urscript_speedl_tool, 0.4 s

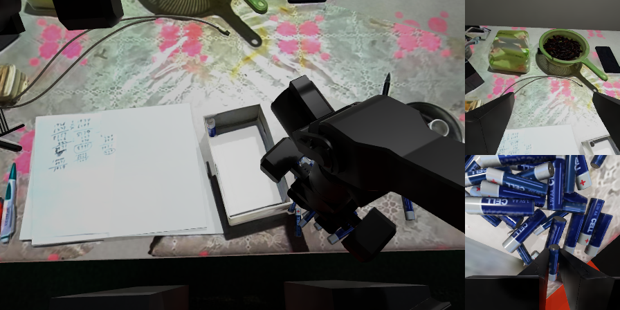R 127 510 93, 6 100 -7, 69 -9 -72, 7. L -178 237 253, 2 61 79, 100 -6 2, 78. Camera 545, 0 94 33, 100 0 0

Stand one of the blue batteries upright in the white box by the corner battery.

speedl(in_tool([0.052, -0.049, -0.153, 0.02, -0.40, 0.04]), a=5) # right
rq_move(248) # right
speedl(in_tool([-0.160, 0.179, 0.001, -0.60, 0.11, -0.78]), a=5) # left
rq_move(84) # left
